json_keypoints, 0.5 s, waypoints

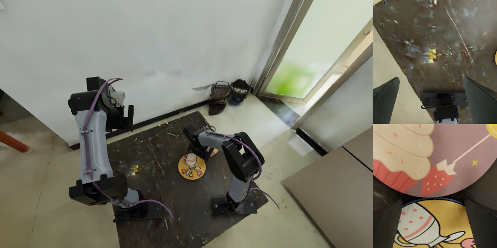R 277 -84 18, 28 -24 -93, -60 -80 2, 85. L 271 281 308, 45 2 -89, 1 -100 -2, 87. Camera -117 13 827, 62 -3 -79, -4 -100 1
{"right": {"points": [243.5, -55.6, 129.5, 308.2, -42.5, 16.5, 245.1, -125.9, 19.1]}, "left": {"points": [217.0, 278.4, 415.0, 271.7, 227.6, 306.9, 270.7, 334.5, 309.0]}}

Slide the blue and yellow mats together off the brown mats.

{"right": {"points": [213.3, -32.8, 124.2, 275.7, -5.6, 12.1, 229.9, -101.0, 13.4]}, "left": {"points": [216.9, 278.4, 415.0, 271.7, 227.6, 307.0, 270.7, 334.5, 309.1]}}
